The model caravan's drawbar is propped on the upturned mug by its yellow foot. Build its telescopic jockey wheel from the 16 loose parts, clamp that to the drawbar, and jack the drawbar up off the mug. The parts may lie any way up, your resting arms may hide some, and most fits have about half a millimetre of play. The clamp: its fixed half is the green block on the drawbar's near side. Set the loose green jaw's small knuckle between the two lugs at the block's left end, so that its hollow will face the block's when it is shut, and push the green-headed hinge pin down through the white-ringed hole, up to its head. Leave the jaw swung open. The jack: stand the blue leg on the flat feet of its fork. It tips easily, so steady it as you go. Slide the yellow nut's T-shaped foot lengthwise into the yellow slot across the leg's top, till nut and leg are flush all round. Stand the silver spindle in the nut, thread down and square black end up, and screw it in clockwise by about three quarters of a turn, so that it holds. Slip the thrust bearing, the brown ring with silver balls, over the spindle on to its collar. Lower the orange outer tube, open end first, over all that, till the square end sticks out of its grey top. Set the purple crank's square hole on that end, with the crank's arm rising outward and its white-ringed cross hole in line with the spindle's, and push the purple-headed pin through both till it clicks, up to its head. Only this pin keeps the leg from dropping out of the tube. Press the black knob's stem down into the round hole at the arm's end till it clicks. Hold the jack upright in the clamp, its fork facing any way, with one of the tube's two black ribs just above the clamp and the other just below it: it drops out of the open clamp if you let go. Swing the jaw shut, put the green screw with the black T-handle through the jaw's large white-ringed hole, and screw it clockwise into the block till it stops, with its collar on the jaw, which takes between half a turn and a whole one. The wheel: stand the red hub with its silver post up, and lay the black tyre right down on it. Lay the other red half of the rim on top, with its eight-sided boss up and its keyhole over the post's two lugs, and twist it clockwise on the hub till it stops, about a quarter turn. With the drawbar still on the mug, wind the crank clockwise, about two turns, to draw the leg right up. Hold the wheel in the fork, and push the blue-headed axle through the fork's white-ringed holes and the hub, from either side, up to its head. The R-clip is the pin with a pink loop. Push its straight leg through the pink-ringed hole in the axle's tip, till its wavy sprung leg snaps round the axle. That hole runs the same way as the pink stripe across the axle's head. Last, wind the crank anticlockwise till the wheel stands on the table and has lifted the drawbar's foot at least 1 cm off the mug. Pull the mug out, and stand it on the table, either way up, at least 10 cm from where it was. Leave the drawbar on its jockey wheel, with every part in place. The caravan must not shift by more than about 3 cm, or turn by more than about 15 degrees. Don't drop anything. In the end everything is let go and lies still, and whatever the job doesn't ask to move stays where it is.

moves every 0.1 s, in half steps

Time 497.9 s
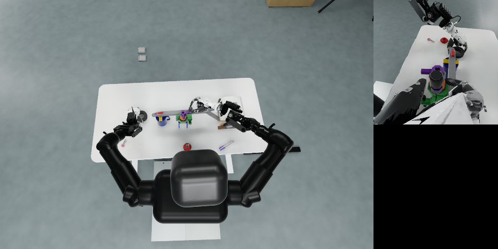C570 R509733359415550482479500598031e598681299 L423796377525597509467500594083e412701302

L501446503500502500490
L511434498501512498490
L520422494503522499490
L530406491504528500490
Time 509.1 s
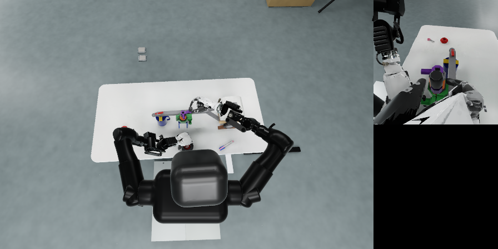C570 R509733359415550482479500598032e598681299 L504795322514597481586497551082e430698311

L510502495501500513490
L511500502493500507490
L510498506489502502490
L501500510490500496490
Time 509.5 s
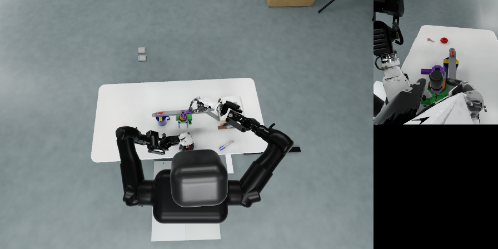C570 R509733359415550482479500598032e598681299 L505795322509597476586504550082e432698312

L500498507493500488490
L496500502501500487490
L494502498509498489490
L496504491511498498490
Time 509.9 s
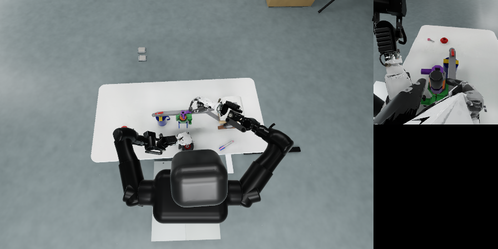C570 R509733359415550482479500598032e598681299 L505795323516596479586497551082e430699311

L501502491511500505490
L505502496501502506490
L506502502492502505490
L506500506
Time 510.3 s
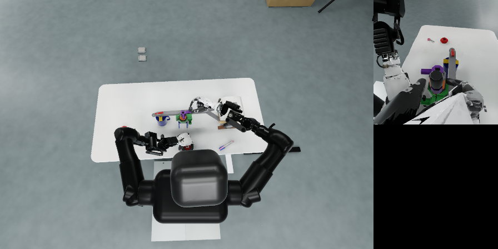C570 R509733359415550482479500598032e598681299 L505796322513597478586500550082e431699312

L504498505
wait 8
L501502498
L501506498
L500506500
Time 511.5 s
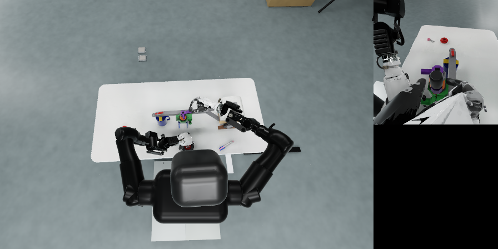C570 R509733359415550482479500598032e598681299 L505796322513597478586500550082e432699312

hold
hold
hold
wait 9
L498502499500500500518
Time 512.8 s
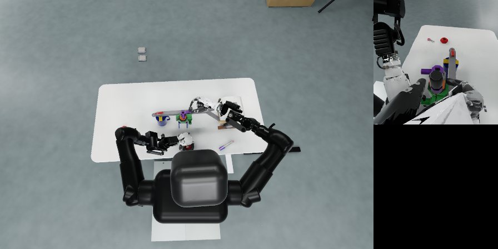C570 R509733359415550482479500598032e598681299 L506796322513597478586500550082e432699312

L498502499500500500518
L498502499500500500516
hold
hold
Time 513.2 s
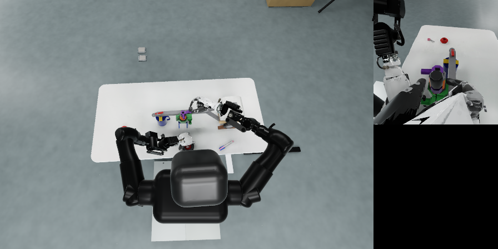C570 R509733359415550482479500598032e598681299 L506796322513597478587500550092e431699312

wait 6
L500482500
L500462500
L490454508500496500500
L482456513
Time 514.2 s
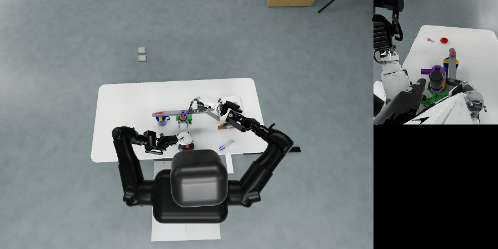C570 R509733359415550482479500598032e598681299 L504790322513597478586500551092e429695311

L459472524502488501500
L444484533502482501500
L450494527501484503500
L449496524501484503494
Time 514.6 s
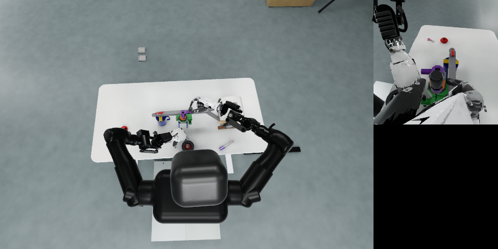C570 R509733359415550482479500598032e598681299 L495787327514597480580501559092e422691308

L441498526501482503494
L433498531502480501500
L432498528502480501493
L430500524501480503493
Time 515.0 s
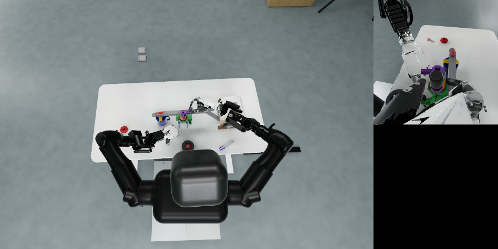C570 R509733359415550482479500598032e598681299 L483787333515597483573501568086e416689304

L433500524501480503500
L433498524501478503494
L430500524501476503494
L431500522501478503500
